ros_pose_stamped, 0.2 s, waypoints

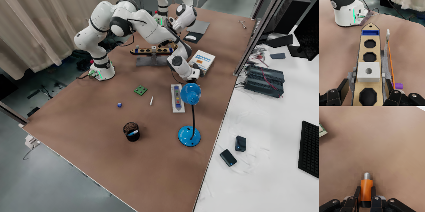R 728 -315 16, 37 42 -83, 76 -65 1, 20. L 316 -161 179, -62 -37 -69, -51 86 0, 64. Camera 856 -1152 849, -28 52 -81, 88 47 -1
right_pose: {position: {x: 0.7282, y: -0.3149, z: 0.0158}, orientation: {x: -0.869, y: -0.401, z: -0.267, w: 0.116}}
right_gripper: {position: 0.0199}
left_pose: {position: {x: 0.3159, y: -0.1612, z: 0.1790}, orientation: {x: 0.245, y: -0.885, z: 0.105, w: 0.382}}
left_gripper: {position: 0.0640}

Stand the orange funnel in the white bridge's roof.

right_pose: {position: {x: 0.7269, y: -0.3147, z: 0.0448}, orientation: {x: -0.871, y: -0.397, z: -0.263, w: 0.120}}
right_gripper: {position: 0.0000}
left_pose: {position: {x: 0.3158, y: -0.1613, z: 0.1789}, orientation: {x: 0.244, y: -0.885, z: 0.105, w: 0.381}}
left_gripper: {position: 0.0634}
